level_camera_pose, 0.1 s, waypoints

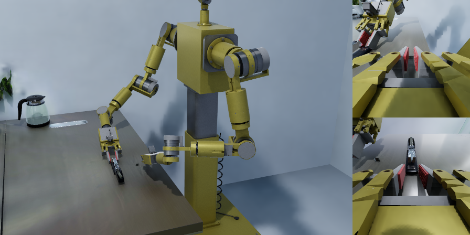R -301 855 1755, 27 40 -87, -96 0 -30, 28. L -143 837 1746, -36 38 85, 92 -1 39, 11. Base. Camera 872, 0 34 94, 100 0 0
R425714689527540413404500470028 L464709686464538585592499539011 B500500500

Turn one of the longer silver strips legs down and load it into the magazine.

R425714689527541413405500470017 L460709684468553579593501537005
